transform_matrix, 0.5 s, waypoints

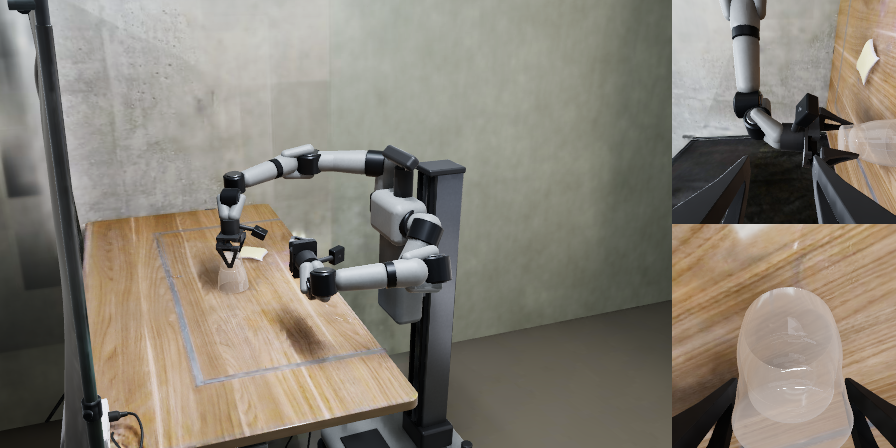R 557 -80 92, 0 1 -100, 43 90 1, 65. L 428 150 208, 0 -100 7, -1 -7 -100, 40. Base. Camera 887 1672 849, -33 -88 -34, -93 35 0
right matrix: -0.902 0.433 -0.002 0.557 0.433 0.901 0.015 -0.080 0.008 0.012 -1.000 0.092; gripper: 0.065
left matrix: -1.000 -0.007 -0.003 0.428 0.003 -0.072 -0.997 0.150 0.007 -0.997 0.072 0.208; gripper: 0.040
base: 0.000 0.000 0.000

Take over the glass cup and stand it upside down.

right matrix: -0.902 0.431 -0.003 0.558 0.431 0.902 0.008 -0.083 0.006 0.006 -1.000 0.092; gripper: 0.024
left matrix: -1.000 -0.006 -0.002 0.428 0.003 -0.074 -0.997 0.150 0.006 -0.997 0.074 0.208
